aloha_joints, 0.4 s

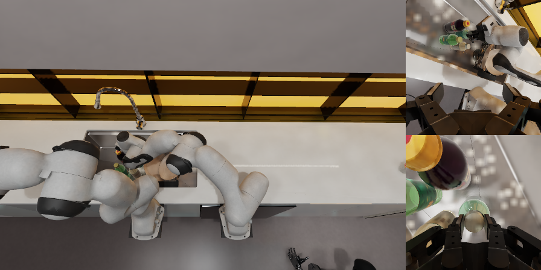R joints 52 63 11 -76 -16 144 -37, 358 406 -82, 5 9 -99, 88 -48 0, 30. L joints 37 -4 47 -112 -17 77 13, 119 637 346, 27 -56 -78, 35 -70 62, 85. Camera -176 -41 1195, 49 -2 -87, 0 -100 2
[0.645, -0.068, 0.821, -1.960, -0.299, 1.341, 0.229, 1.00, 0.916, 1.106, 0.191, -1.326, -0.278, 2.511, -0.642, 0.35]

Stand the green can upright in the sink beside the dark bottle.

[0.645, -0.068, 0.821, -1.960, -0.299, 1.341, 0.229, 1.00, 0.916, 1.116, 0.192, -1.312, -0.277, 2.508, -0.644, 0.00]
